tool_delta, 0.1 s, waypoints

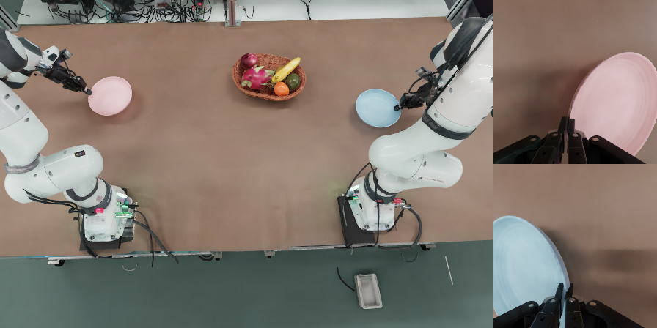R 692 1077 706, -49 87 -1, 87 49 0, 3. L -704 1066 777, 51 86 -4, 85 -51 -10, 2. Camera 1137, 1 93 37, 100 -1 0

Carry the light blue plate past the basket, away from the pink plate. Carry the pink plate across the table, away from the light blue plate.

R512525519500499497497 L513469523500499500498
